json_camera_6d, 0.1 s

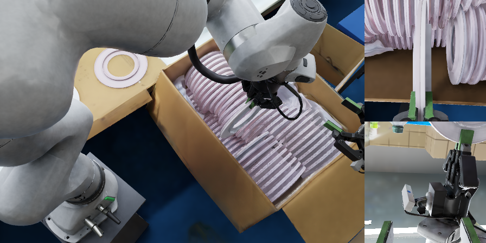R 373 -22 675, -73 -63 28, -68 71 -18, 71. L 194 -53 778, -5 40 91, 62 73 -29, 10. Camera 863, 0 -42 -91
{"right": {"position": [0.373, -0.022, 0.675], "rotation": [0.083, 0.319, 0.944, -0.681, 0.710, -0.181], "gripper": 0.071}, "left": {"position": [0.194, -0.053, 0.778], "rotation": [0.786, -0.549, 0.285, 0.616, 0.733, -0.287], "gripper": 0.010}}

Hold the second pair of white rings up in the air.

{"right": {"position": [0.357, -0.035, 0.685], "rotation": [0.094, 0.326, 0.941, -0.681, 0.710, -0.178], "gripper": 0.072}, "left": {"position": [0.190, -0.080, 0.732], "rotation": [0.764, -0.584, 0.274, 0.645, 0.695, -0.316], "gripper": 0.000}}
